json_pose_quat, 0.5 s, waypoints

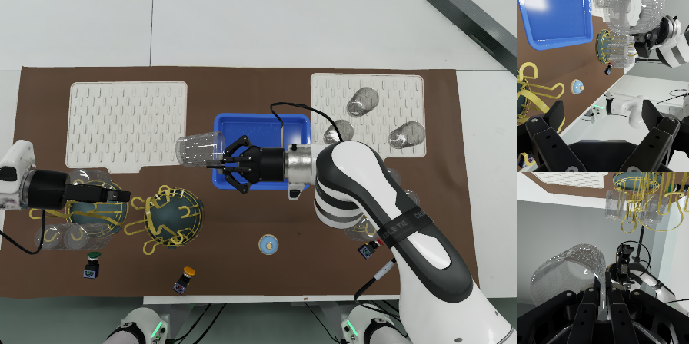R 531 92 297, 3 99 -17, -99 2 -10, 8. L 460 270 307, -10 -89 -45, -4 -45 89, 88. Camera 449 -1 856, 12 -2 -99, -1 -100 2
{"right": {"position": [0.531, 0.092, 0.297], "rotation": [0.486, -0.557, 0.522, 0.425], "gripper": 0.008}, "left": {"position": [0.460, 0.270, 0.307], "rotation": [0.524, 0.850, -0.043, -0.031], "gripper": 0.088}}

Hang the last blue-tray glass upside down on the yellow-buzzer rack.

{"right": {"position": [0.538, 0.114, 0.311], "rotation": [0.538, -0.509, 0.486, 0.464], "gripper": 0.000}, "left": {"position": [0.497, 0.189, 0.325], "rotation": [0.653, 0.756, 0.024, -0.040]}}
